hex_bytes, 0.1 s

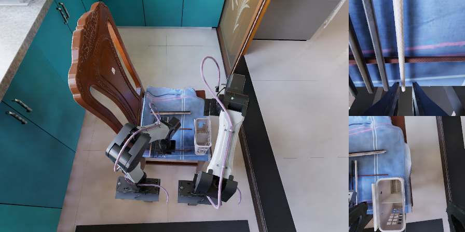R 189 659 411, 4 89 46, 100 0 -8, 90. L -47 944 314, 0 99 -14, 100 -1 -5, 14. Camera 970, 0 87 50, 100 0 0

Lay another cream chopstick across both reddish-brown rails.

80080080080080080000080E7FE7907FD80680ED90
